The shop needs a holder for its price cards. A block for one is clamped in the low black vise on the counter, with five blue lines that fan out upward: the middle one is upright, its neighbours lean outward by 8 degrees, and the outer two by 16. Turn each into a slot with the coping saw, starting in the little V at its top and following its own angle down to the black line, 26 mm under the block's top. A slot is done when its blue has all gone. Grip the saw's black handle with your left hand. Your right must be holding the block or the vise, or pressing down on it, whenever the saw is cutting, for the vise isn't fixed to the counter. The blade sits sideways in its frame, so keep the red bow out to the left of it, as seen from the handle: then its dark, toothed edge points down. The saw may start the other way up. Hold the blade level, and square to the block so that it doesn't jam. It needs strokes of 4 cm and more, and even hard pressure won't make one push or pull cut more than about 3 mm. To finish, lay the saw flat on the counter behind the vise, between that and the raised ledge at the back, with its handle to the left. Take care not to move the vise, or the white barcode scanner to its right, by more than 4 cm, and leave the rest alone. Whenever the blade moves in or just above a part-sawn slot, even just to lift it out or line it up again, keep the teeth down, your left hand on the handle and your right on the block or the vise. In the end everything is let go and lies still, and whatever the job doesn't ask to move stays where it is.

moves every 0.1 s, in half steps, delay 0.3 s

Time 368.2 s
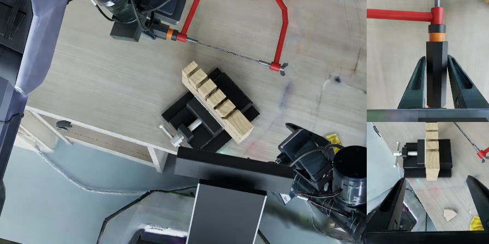C578 R535733293444554563575500566077 L491760347543589486469500405024

L499524496
L497520496
L499518496
L500514498
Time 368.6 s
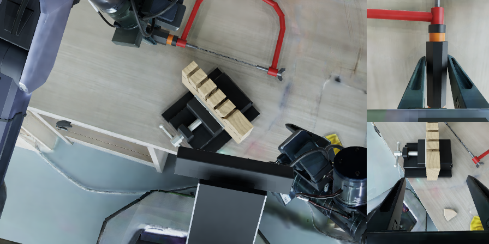C578 R535733293444554563575500566077 L491765347544589487470501405024

L500514498
L499514496
L499512496
L499508496
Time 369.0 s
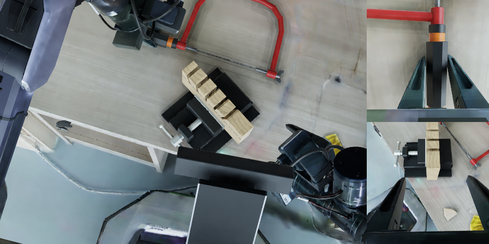C578 R535733293444554563575500566077 L491768347544589487470501405024

L500504498
hold
hold
hold
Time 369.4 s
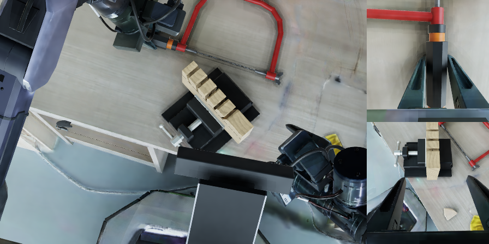C578 R535733293444554563575500566077 L491769347543589486470500405024

hold
L500500498498500498517
L500500498500500500517
L498498500500500500529
L498498498500500500517
L497486496500500500512
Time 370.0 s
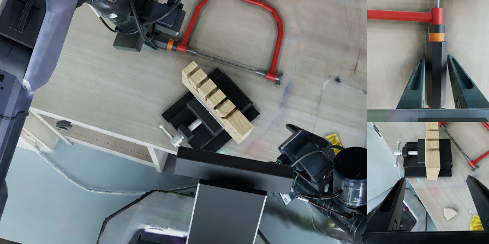C578 R535733293444554563575500566077 L491769347545588486470500405038

L495472495
L489446486500500502508
L483426477498500502506
L477418468498500500509
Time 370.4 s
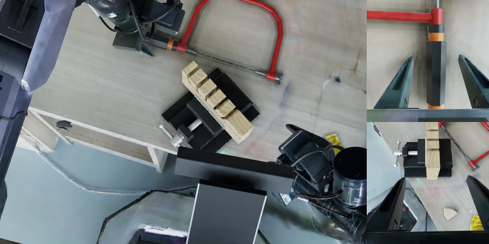C578 R535733293444554563575500566077 L491768347545588487469501405056

L475418466500500500506
L479442467498500502506
L485460476
L491484485
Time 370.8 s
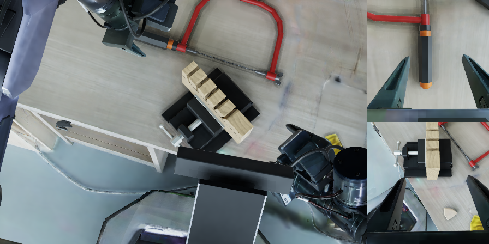C578 R535733293444554563575500566077 L488754343545588487469501405066

L494498491
L497504496
L499504496
L499504496
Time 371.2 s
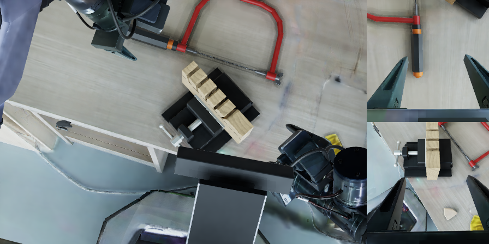C578 R535733293444554563575500566077 L485746339545588487469501405070

L499504496
hold
hold
hold
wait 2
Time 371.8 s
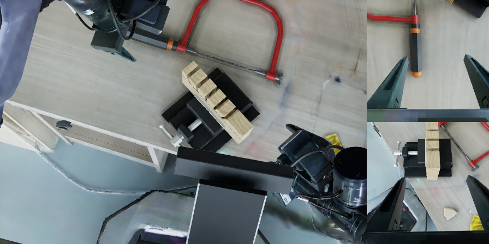C578 R535733293444554563575500566077 L485746339544589486469501405070

hold
hold
hold
hold
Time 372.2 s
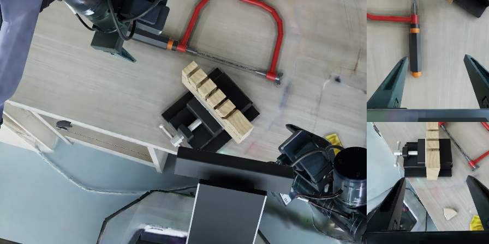C578 R535733293444554563575500566077 L485747339544589486469500405070

hold
hold
hold
hold
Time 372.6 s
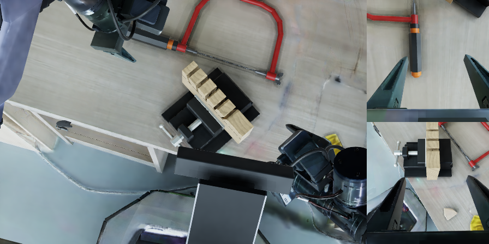C578 R535733293444554563575500566077 L485747339544589486469500405070

hold
hold
hold
hold
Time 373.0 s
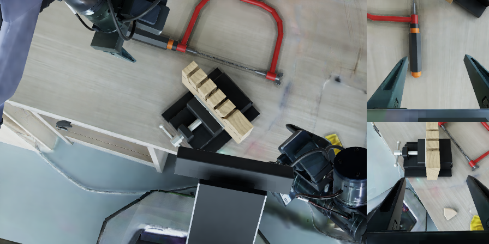C578 R535733293444554563575500566077 L485747339544589486469500405070

done
